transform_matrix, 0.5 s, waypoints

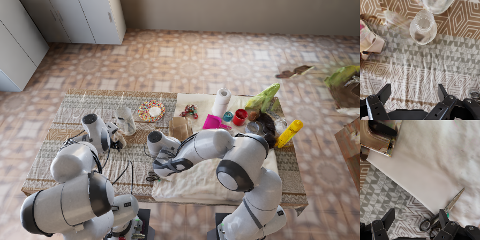R 327 135 72, 0 0 -100, -90 -44 0, 84. L 358 423 147, 0 0 -100, 13 -99 0, 88. Camera -101 3 1229, 54 2 -84, 5 -100 1
right matrix: 0.443 -0.897 0.001 0.327 -0.897 -0.443 -0.003 0.135 0.003 0.000 -1.000 0.072; gripper: 0.084
left matrix: 0.992 0.126 -0.004 0.358 0.126 -0.992 -0.001 0.423 -0.004 0.001 -1.000 0.147; gripper: 0.088

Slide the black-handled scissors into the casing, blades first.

right matrix: -0.230 -0.973 0.002 0.265 -0.973 0.230 0.000 0.197 -0.001 -0.001 -1.000 0.064
left matrix: 0.992 0.126 -0.005 0.358 0.126 -0.992 0.000 0.423 -0.005 0.000 -1.000 0.147
